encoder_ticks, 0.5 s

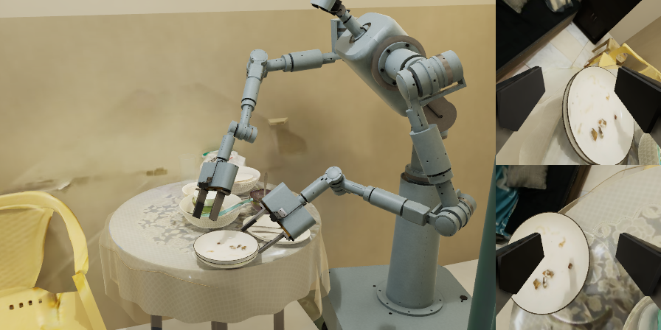R joints -139 -101 -40 63 76 -19 -115, 589 145 118, 34 50 -80, 57 -78 -25, 82. L joints -113 -78 137 -120 58 69 -109, 452 322 117, 81 18 -56, 53 -64 56, 77. Camera 624 1774 882, -10 -93 -34, -99 11 0
463,894,1594,2769,2909,1828,736,82,757,1161,3604,686,2712,2829,809,77

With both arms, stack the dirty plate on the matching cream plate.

458,899,1613,2771,2903,1814,728,82,757,1161,3605,681,2712,2831,812,77
